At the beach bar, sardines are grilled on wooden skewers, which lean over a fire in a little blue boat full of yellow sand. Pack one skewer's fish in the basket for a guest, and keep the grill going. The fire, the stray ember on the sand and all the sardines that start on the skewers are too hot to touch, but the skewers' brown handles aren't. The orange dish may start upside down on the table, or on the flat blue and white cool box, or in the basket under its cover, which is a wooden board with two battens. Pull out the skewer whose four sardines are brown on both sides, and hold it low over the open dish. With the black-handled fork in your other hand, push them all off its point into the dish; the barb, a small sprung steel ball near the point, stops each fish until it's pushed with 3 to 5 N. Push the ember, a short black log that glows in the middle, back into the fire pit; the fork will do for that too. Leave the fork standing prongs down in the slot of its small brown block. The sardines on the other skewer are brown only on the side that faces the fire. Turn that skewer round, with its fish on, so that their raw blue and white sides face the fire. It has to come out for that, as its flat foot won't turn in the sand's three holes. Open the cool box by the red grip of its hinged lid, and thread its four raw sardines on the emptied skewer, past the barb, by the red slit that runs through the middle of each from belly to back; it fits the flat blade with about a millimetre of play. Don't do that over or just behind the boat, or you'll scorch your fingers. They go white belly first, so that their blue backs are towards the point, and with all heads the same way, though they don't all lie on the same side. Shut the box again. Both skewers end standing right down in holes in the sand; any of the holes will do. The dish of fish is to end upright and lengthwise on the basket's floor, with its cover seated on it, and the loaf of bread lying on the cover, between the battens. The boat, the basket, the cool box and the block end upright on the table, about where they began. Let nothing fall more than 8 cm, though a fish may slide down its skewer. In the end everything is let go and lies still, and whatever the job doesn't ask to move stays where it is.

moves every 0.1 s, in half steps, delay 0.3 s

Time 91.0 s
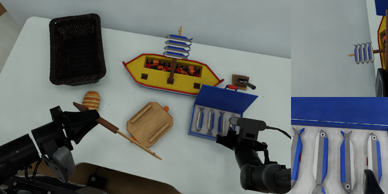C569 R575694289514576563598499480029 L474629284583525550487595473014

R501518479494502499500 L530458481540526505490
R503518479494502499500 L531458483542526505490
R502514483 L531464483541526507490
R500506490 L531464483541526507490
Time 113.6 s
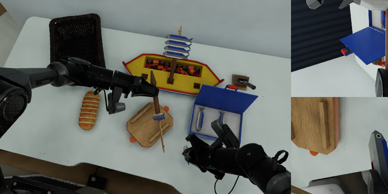C569 R529677266450586512556543429019 L509662310593534485469593522014

R461486472472512539490
R461486474472512541490
R463488472472512541490
R463488473472514541490
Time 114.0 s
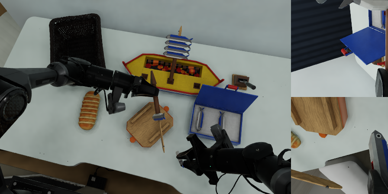C569 R524676264436577506543542420019 L509662310593534485469593522014

R464486475472514539490
R465484483474514539490
R469482489475514536490
R475482499483510526490
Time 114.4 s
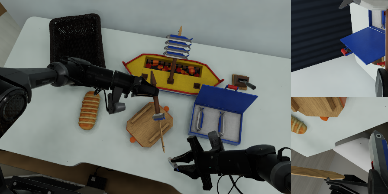C569 R519675260422563501528536411019 L509662310593534485469593522014

R481482506491506516490
R486484511496504511490
R487484515496502509490
R487484517495502507490
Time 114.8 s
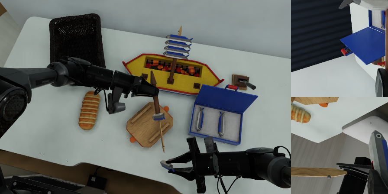C569 R516674260415552500519530407019 L509662310593534485469593522014

R487484515497500507490
R487488507497500507490
R489490498497498507490
R488490494497498507490
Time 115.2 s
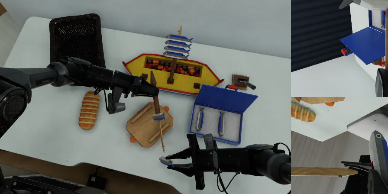C569 R516673263414551501516529406019 L509662310593535485469593522014

R488490494499498506490
R489490496
R491492496
R496496499
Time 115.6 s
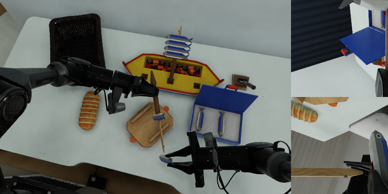C569 R516672264414551501516529406019 L509662310593535485469593522014

R498498500
hold
hold
hold
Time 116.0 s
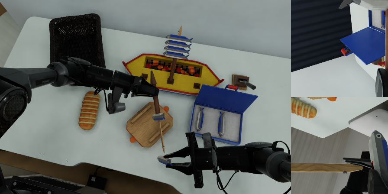C569 R515671263413549500516529406019 L509662310593535485469593522014

hold
hold
R500498502
R503498505500500498490
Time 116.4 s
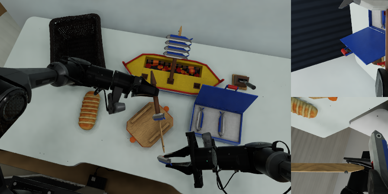C569 R515671263413549501516529406019 L509662310593535485469593522014

R504496509
R507494511
R503494512
R501492514498498498490
R499494513
R499496506
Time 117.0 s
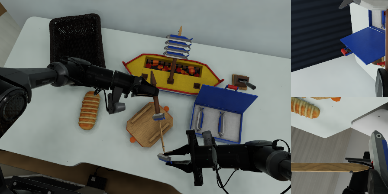C569 R515671265413549501515529406019 L509662310593535485469593522014

hold
hold
hold
R499496506
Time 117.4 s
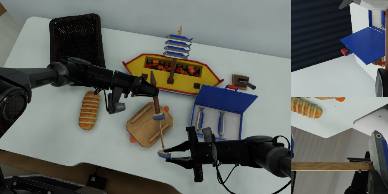C569 R515670267413549501516529406019 L509662310593535485469593522014

R500492516
R496488530
R495488534
R495488532
R496490528
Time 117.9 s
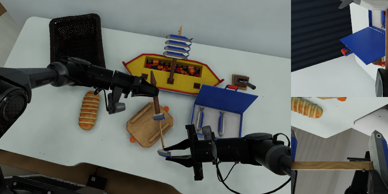C569 R514669270413550500517529406019 L509662310593534485469593522013

R496488530
R497486531 L503500495
R497486531 L503500495
R498488527 L503500495
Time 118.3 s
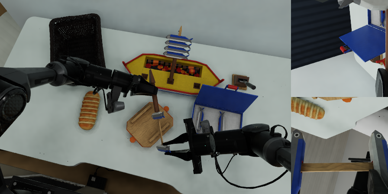C569 R514669272414550498518527405019 L508662311593535486469593522013

R498488525 L503500495
R499488521 L503500495
R500490516
R500494508
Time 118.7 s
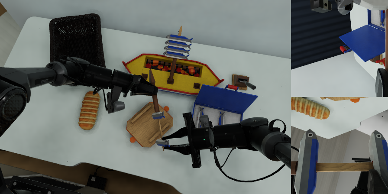C569 R513668276413550498518527405019 L508662311593535486469592522013

R499496504 L497500503
R499496504 L497500503
R499496504 L497500503
R499496504 L497500503
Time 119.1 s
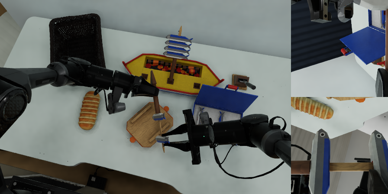C569 R513667277413550499517528406019 L509662310593535485469593522013

R499496504 L497500503
R500498502
R500498502
hold
R502500500500502500514
R504502499500500500508
R518488496
R530474495
R542466495
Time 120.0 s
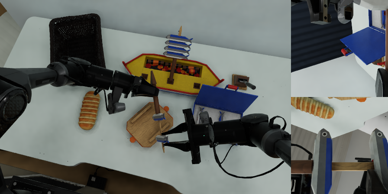C569 R513666277413549499517528406028 L508662310592535484469592523014

R548460493
R542480495508498488504
R533498499512498479500
R531516503520496469500
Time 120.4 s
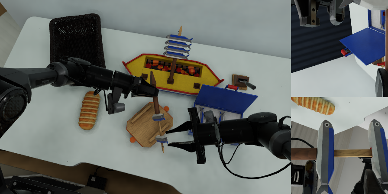C569 R517661277412548499516528405027 L508662310592535484469592523014

R535528509524498462500
R539534508527496457500 L505494493490498500490
R538536506529494456500 L507490486480494501490
R540536503529492456500 L509482475467492501490
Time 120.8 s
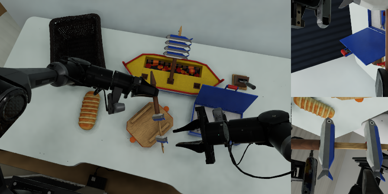C569 R522661278418558502521533408030 L508662310592535484469592523014

R540536505529492456500 L513474466461490501490
R543536507529490455500 L518466461459488499490
R543536509529490455500 L519466459457488500490
R545536508529488455500 L519466459457488500490
